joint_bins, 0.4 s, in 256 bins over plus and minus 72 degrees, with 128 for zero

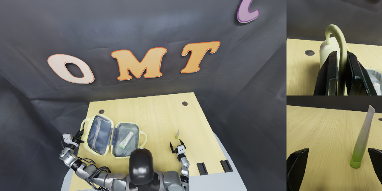R joints 6 -16 -19 -1 19 -11 33, 271 -260 81, 98 17 -11, 17 -98 3, 77. L joints -48 83 21 59 -42 33 -71, 322 423 298, 95 -30 -7, -27 -93 25, 9. Camera -62 -11 1094, 64 -1 -77, -6 -100 -3

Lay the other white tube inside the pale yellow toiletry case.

125 132 124 132 127 129 124 241 128 128 128 128 128 128 128 8
